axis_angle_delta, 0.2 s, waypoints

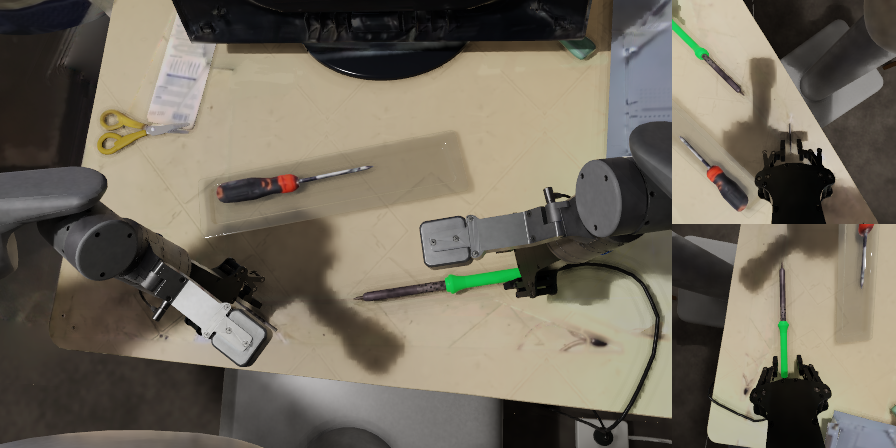R 272 -234 51, -7 34 -94, 98 21 0, 34. L 215 77 38, -19 -29 -94, -85 53 0, 21. Camera 147 -195 844, 21 20 -96, 4 -98 -19

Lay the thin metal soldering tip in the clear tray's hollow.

right position: 0.1 0.0 0.0; rotation: 0.51 -0.57 -0.64 0.1; gripper: 3.4
left position: -0.2 -0.3 -0.8; rotation: 0.93 -0.24 0.28 0.2; gripper: 1.4
